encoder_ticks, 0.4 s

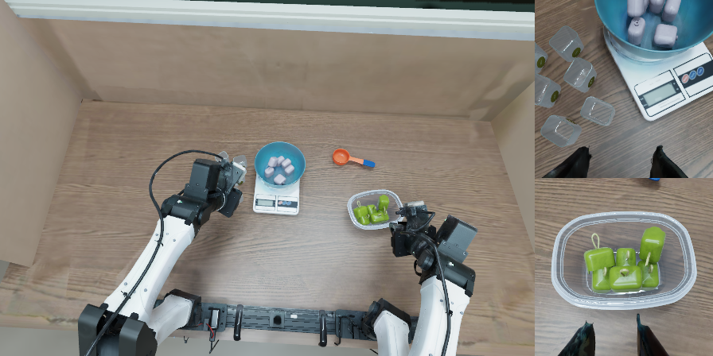R joints -28 51 37 -41 -26 -33, 242 -300 169, 66 15 -73, 22 -98 -1, 23. L joints -13 71 53 -35 10 13, 314 149 186, 54 -29 -79, -48 -88 0, 35. Camera -18 32 928, 46 3 -89, 5 -100 0
1734,2629,2475,1576,1750,1677,23,1905,2858,2652,1645,2160,2191,35

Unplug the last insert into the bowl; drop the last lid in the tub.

1710,2603,2498,1541,1724,1648,23,1962,2726,2546,1658,2221,2240,35
